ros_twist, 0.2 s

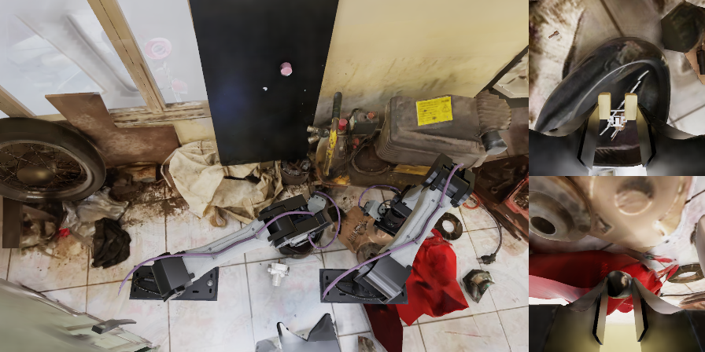R 205 -476 111, -11 -13 -99, 84 -55 -2, 27. L 246 -144 90, 55 -25 -80, -41 -91 1, 43. Camera -43 20 1324, 36 0 -93, 2 -100 1

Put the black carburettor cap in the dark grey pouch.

right_twist: {linear: {x: 0.000, y: 0.000, z: 0.000}, angular: {x: 0.00, y: 0.00, z: 0.00}}
right_gripper: {position: 0.000}
left_twist: {linear: {x: 0.002, y: -0.006, z: 0.005}, angular: {x: -0.03, y: 0.01, z: 0.00}}
left_gripper: {position: 0.000}
